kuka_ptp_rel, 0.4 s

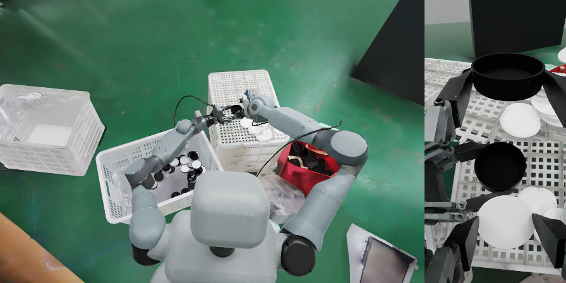R joints -130 -60 92 84 142 -37 35, 670 -79 510, 50 16 -85, 31 -95 0, 53. L joints 6 -68 33 -50 -58 -12 37, 738 -55 474, 50 -87 1, -87 -50 0, 62. Camera -137 33 1496, 54 2 -84, 8 -100 2

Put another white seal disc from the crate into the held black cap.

R: PTP_REL {A1 -0.05, A2 -0.16, A3 -0.02, A4 -0.17, A5 0.01, A6 -0.01, A7 -0.05}
R: GRIP(47.0)
L: PTP_REL {A1 0.05, A2 -0.01, A3 -0.05, A4 0.06, A5 0.05, A6 -0.02, A7 0.05}
L: GRIP(50.7)
